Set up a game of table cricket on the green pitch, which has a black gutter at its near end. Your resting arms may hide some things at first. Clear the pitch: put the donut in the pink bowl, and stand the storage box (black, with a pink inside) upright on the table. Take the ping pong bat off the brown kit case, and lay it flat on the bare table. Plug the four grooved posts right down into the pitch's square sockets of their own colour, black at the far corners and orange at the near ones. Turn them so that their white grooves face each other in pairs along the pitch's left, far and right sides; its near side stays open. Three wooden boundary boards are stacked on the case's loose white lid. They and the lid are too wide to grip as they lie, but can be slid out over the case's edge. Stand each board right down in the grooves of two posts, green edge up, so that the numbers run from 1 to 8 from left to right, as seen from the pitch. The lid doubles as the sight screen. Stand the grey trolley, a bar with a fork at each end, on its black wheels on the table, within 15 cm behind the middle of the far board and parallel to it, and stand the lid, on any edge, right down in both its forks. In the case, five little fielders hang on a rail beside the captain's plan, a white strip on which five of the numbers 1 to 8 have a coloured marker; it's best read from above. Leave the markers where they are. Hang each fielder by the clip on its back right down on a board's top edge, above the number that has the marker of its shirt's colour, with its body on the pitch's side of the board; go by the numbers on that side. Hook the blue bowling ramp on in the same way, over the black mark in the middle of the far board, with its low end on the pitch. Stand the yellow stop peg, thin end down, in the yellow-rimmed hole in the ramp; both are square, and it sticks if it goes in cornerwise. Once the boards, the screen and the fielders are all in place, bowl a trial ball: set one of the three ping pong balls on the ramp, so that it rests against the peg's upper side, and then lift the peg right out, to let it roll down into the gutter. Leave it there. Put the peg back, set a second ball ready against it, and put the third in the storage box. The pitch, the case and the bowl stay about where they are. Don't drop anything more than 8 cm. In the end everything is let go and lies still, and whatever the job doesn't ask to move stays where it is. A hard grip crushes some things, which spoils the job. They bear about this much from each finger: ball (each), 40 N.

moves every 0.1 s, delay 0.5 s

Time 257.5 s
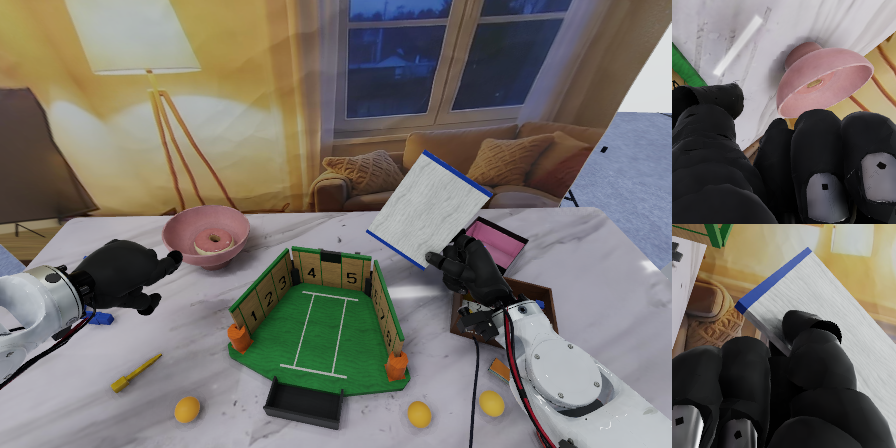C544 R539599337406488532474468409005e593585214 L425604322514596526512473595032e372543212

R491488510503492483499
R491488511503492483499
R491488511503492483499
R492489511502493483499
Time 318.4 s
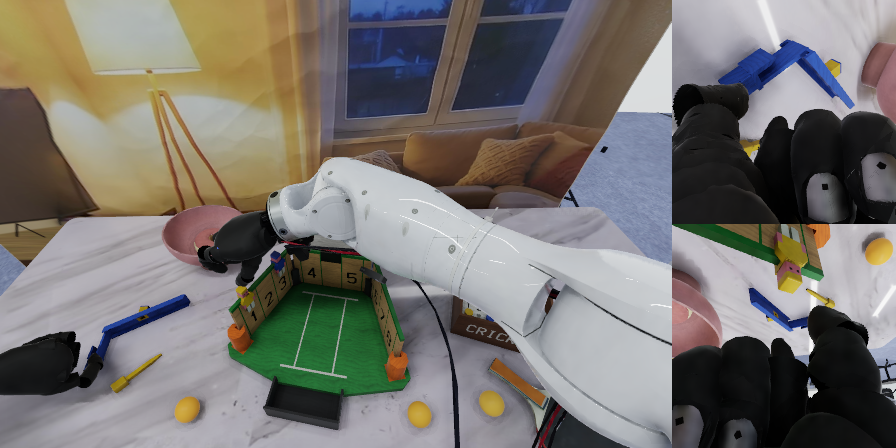C544 R454603326475593472580503440029e553554272 L381640304502592540591482537028e376551220

L500501497501485489500
L499501496501486489500
L499501496501486490500
L499502497501485490500
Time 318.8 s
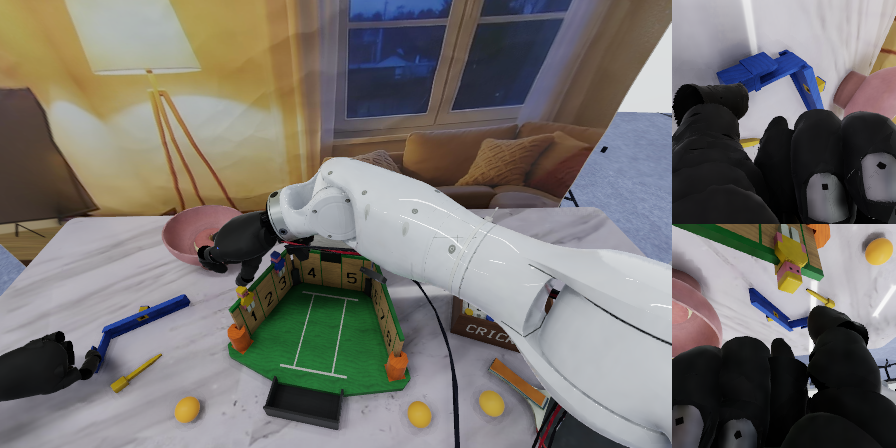C544 R454603326475593472580503440029e553554272 L380639305508590544576466555028e375552216

L500501497501485489500
L501501497501486489500
L501502497501486489500
L501502498501485489500
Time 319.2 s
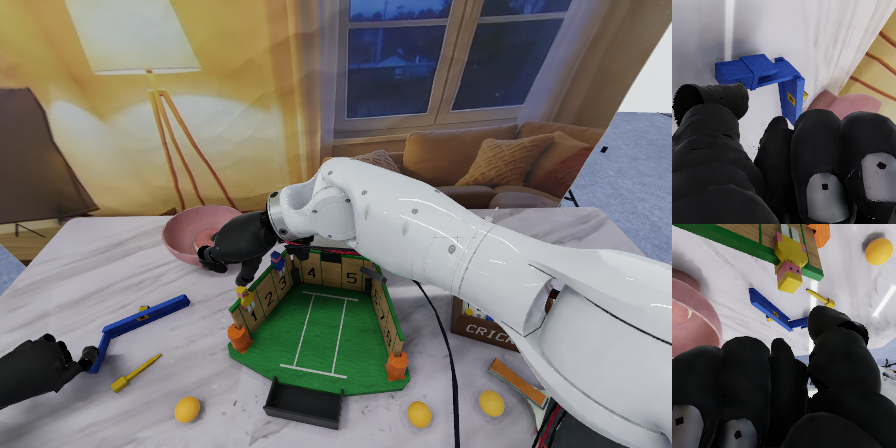C544 R454603326475593472580503440029e553554272 L380639305513587548555453569028e375552212

L502502497501486489500
L503501497501486488500
L502501498501485488500
L503501498501485489500
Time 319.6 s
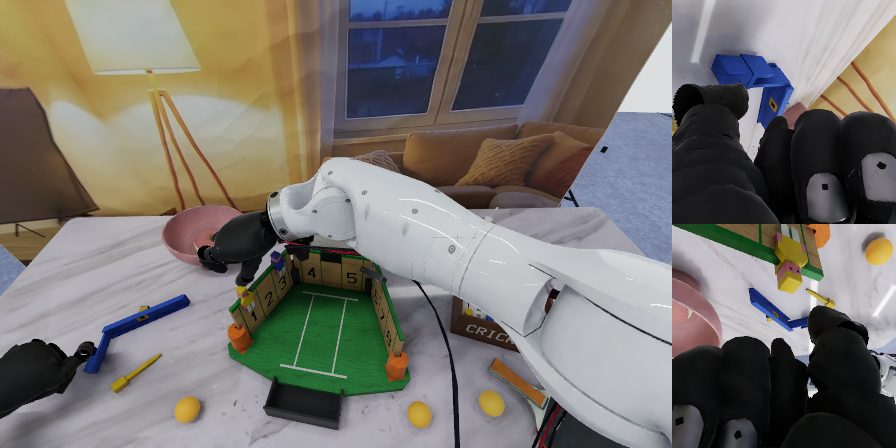C544 R454603326475593472580503440029e553554272 L379638305516583554530444577028e375552209

L502501498501486489500
L503501498501486488500
L502501499501485488500
L503501498501485489500
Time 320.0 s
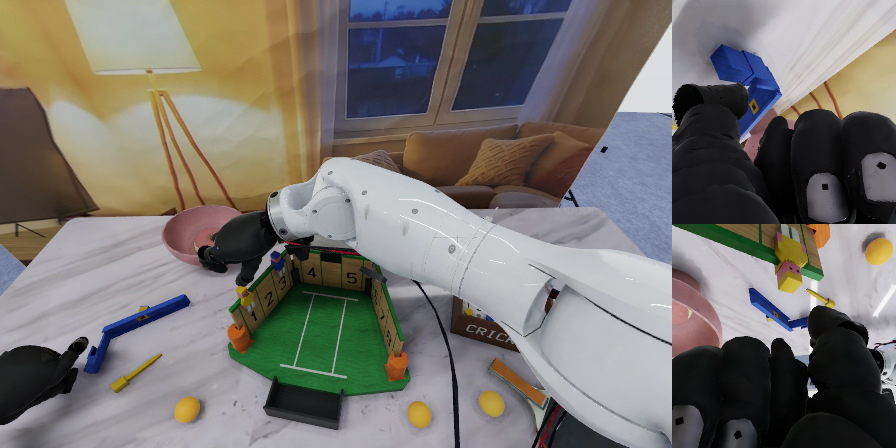C544 R454603326475593472580503440029e553554272 L379638305517579559502440580028e375554206

L502500498502485489500
L502500499502486488500
L502500499501486488500
L502500500501485489500
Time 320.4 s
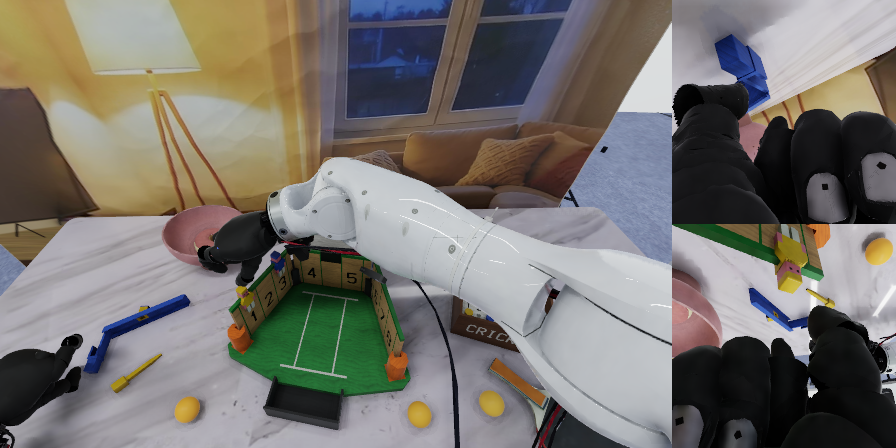C544 R454603326475593472580503440029e553554272 L379637305516574565474440576028e376555203

L502500500502485489500
L502500499502485488500
L502499499502485488500
L502499500502485488500
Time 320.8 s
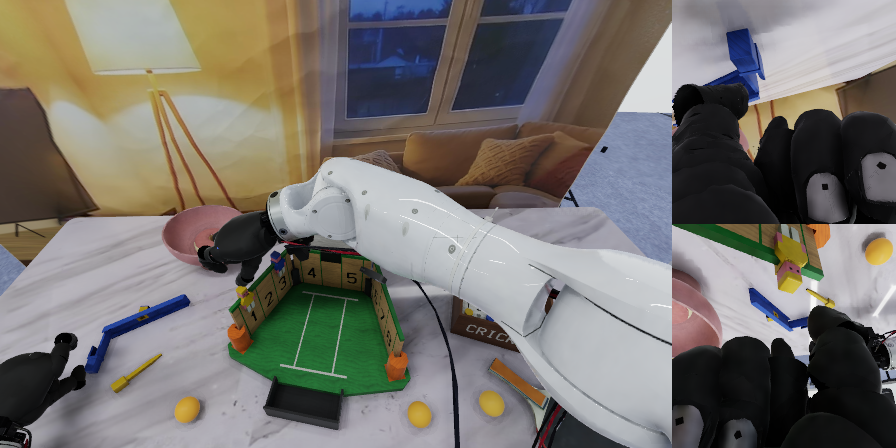C544 R454603326475593472580503440029e553554272 L379637305514570570449445566028e378559201

L501499500502485488500
L501498500501485488500
L501498500501485489500
L502498501502485489500
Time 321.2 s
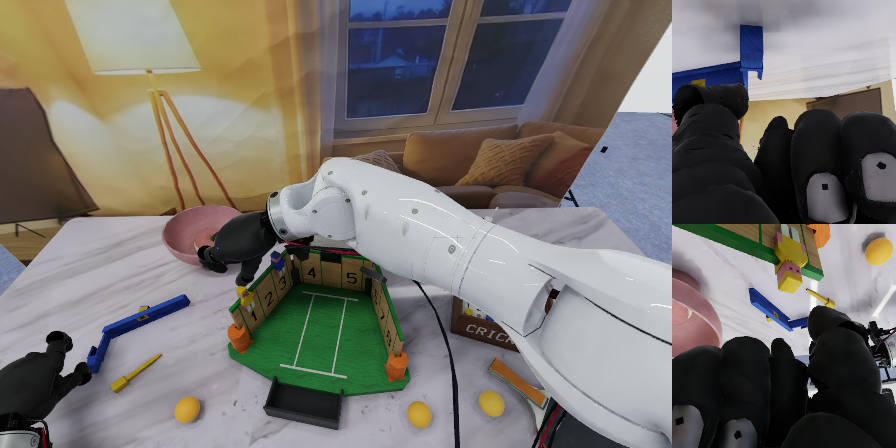C544 R454603326475593472580503440029e553554272 L379637305509566574427454550028e381563198

L502499501502485488500
L501497502503485488500
L500496502503484488500
L500497502502484488500e515516502
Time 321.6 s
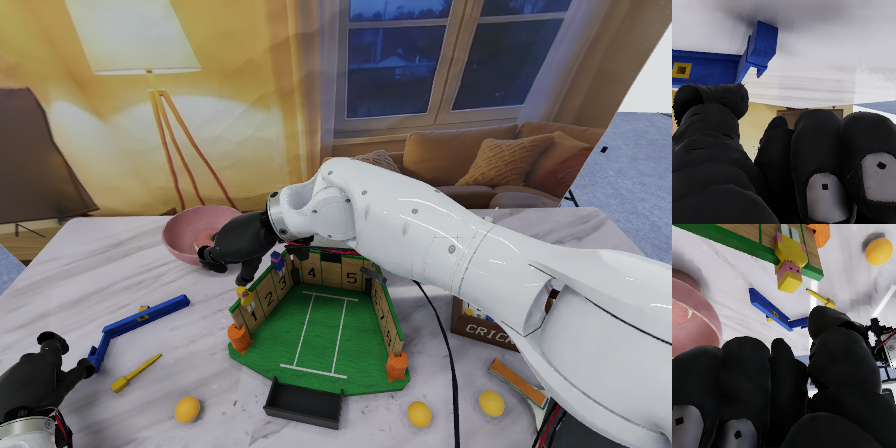C544 R454603326475593472580503440029e553554272 L379636305503564577411467531028e385569195

L501500502502489492500e511511504
L501503503502495496500
L500508500500496497500
L499507500500496497500
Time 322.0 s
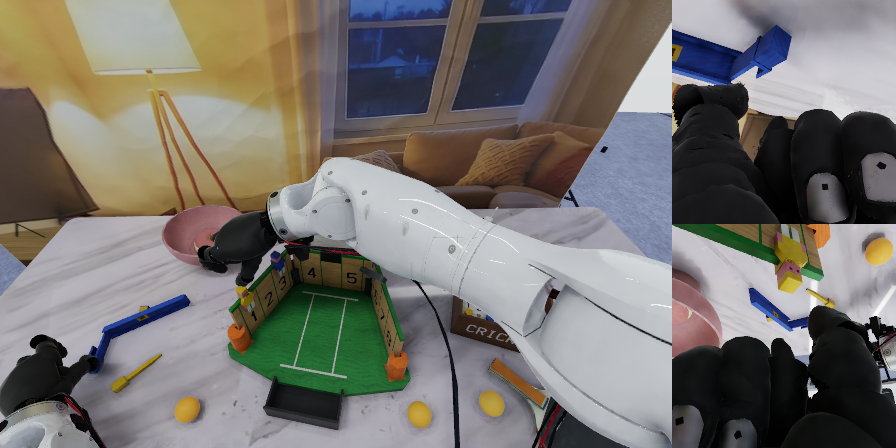C544 R454603326475593472580503440029e553554272 L379636305496562578402482509028e391576194

L500507500501495497500
L499506500501496497500
L500503500
hold
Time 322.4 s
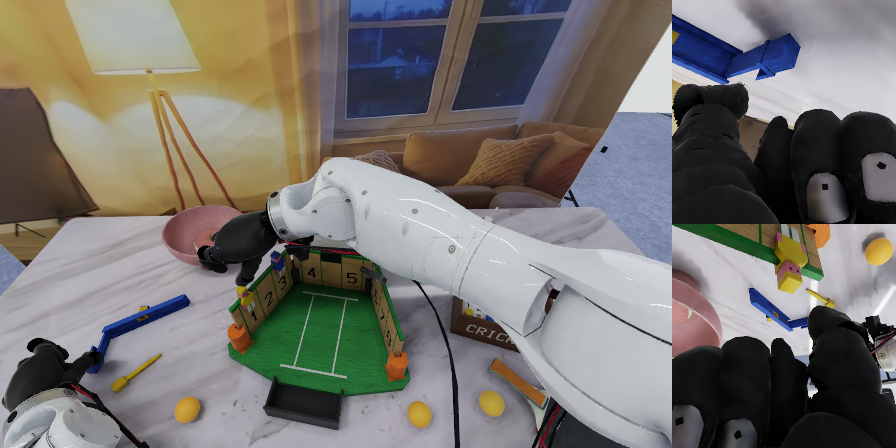C544 R454603326475593472580503440029e553554272 L380637306493561579400491498028e396580195

hold
hold
L501508500
L501513500
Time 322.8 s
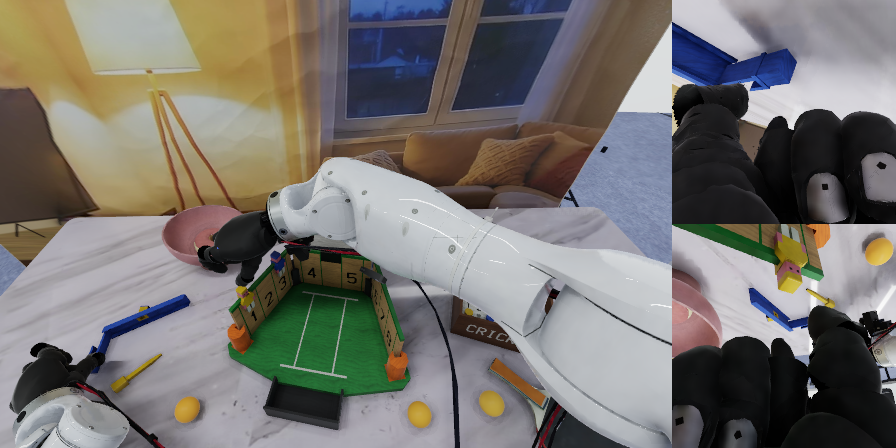C544 R454603326475593472580503440029e553554272 L379640306491561579400494493028e398583196

L502515499
L501508499
L501507499
L501507499
L502508499
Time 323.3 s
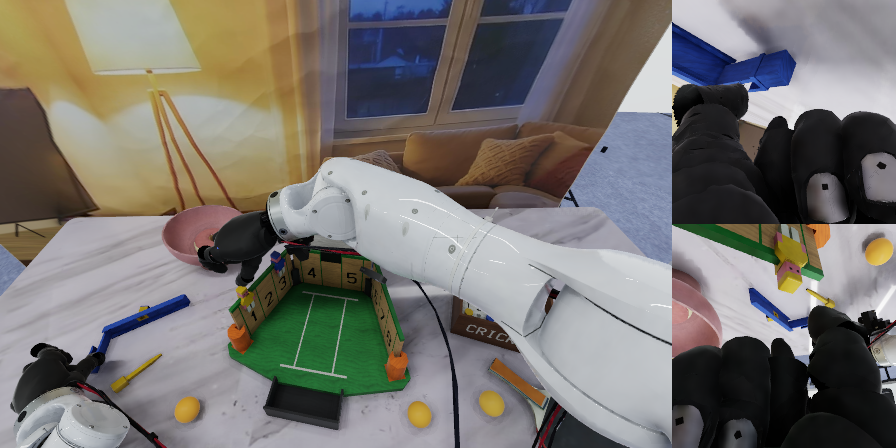C544 R454603326475593472580503440029e553554272 L379642306491561579400495493028e399583196

L501508500499500500500
L501508500
L502507500
L502504499
